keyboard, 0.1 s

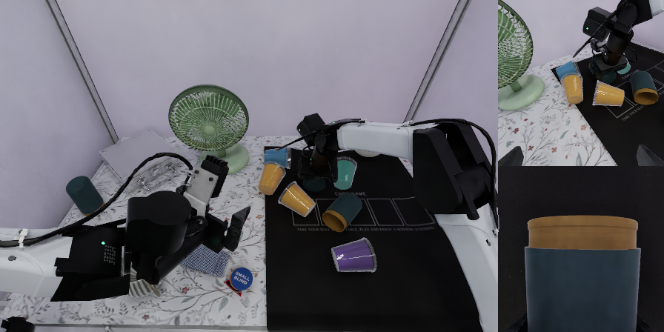R 197 567 570, 4 93 36, 99 2 -16, 67. L -51 374 315, 49 29 82, 84 6 -53, 89. Camera 598, -1 67 74, 100 2 0

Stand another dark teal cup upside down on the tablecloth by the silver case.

R> r4 w1 x2
